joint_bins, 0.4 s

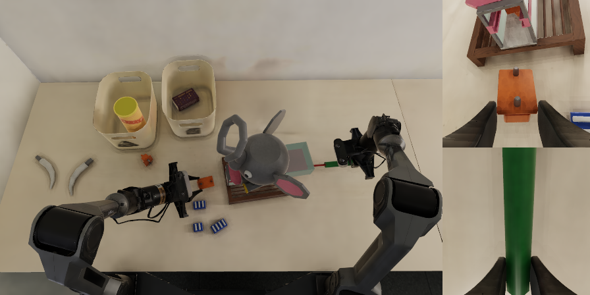R joints -14 116 -79 -2 56 -110, 367 -408 57, -1 -6 -100, 100 9 -1, 18. L joints -16 102 -30 64 -38 1, 288 97 67, 40 -67 -63, -91 -23 -34, 33. Camera 21 8 915, 42 1 -91, 0 -100 -1

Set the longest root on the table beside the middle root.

128 128 128 128 128 128 6 104 95 133 84 196 171 70
